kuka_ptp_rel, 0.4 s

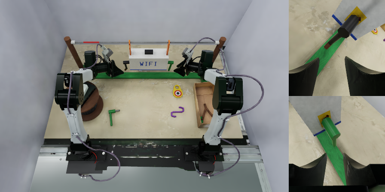R joints -1 114 72 6 -56 -32, 488 -190 103, 48 81 -33, 86 -51 0, 33. L joints -1 120 74 12 58 6, 481 156 83, 42 -86 -30, -75 -51 41, 55. Camera -171 11 957, 48 -1 -88, 0 -100 1

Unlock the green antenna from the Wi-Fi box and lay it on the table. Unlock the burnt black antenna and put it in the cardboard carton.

R: PTP_REL {A1 2.45, A2 2.36, A3 1.46, A4 2.71, A5 1.94, A6 2.30}
R: GRIP(32.4)
L: PTP_REL {A1 -1.92, A2 2.64, A3 1.67, A4 3.34, A5 -1.85, A6 -2.35}
L: GRIP(54.4)
